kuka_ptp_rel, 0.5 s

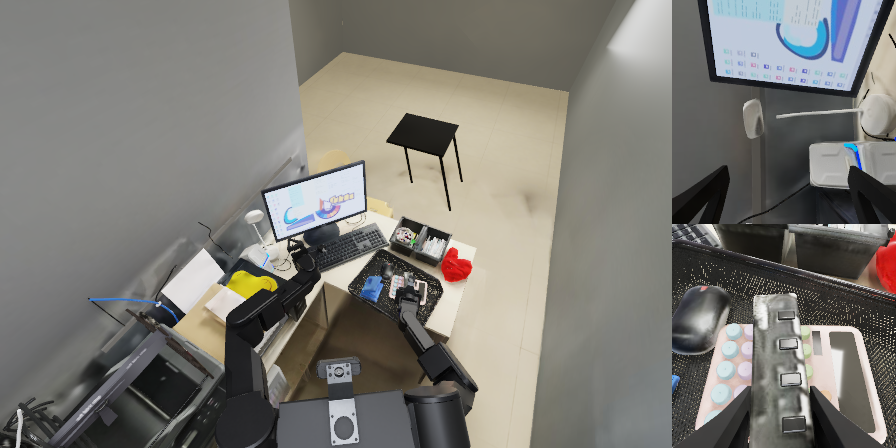R joints -21 26 30 -77 -37 -40 28, 550 -323 87, 78 -25 -58, -32 -95 -1, 37. L joints 63 -13 -82 57 -11 14 -69, 688 150 272, 87 45 -18, -12 -16 -98, 81. Camera -113 0 1316, 66 -3 -75, -8 -100 -3

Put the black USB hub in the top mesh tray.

R: PTP_REL {A1 0.01, A2 -1.04, A3 -0.51, A4 3.14, A5 -0.38, A6 0.91, A7 -2.02}
R: GRIP(48.6)
L: GRIP(82.9)
